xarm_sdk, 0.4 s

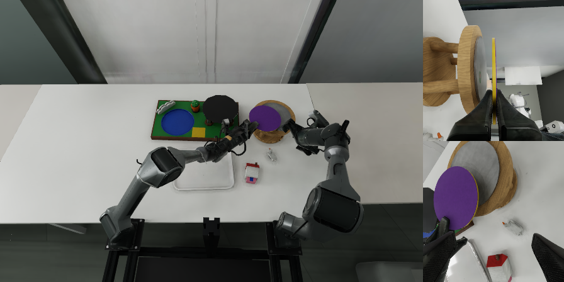R 319 -330 183, 51 25 -82, -47 -72 -51, 100. L 405 -207 143, 62 -78 -3, 0 -5 100, 4. Camera -137 -21 907, 52 0 -86, 0 -100 0
right.set_servo_cartesian([318.5, -330.0, 182.8, -148.4, -14.5, -41.8])
right.set_gripper_position(850)
left.set_servo_cartesian([405.0, -206.5, 142.9, 91.9, -1.8, 38.3])
left.set_gripper_position(37)

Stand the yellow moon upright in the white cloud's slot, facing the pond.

right.set_servo_cartesian([292.3, -332.3, 197.3, -156.4, -27.3, -34.4])
left.set_servo_cartesian([376.7, -171.8, 192.6, 94.4, -20.5, 36.1])
left.set_gripper_position(0)
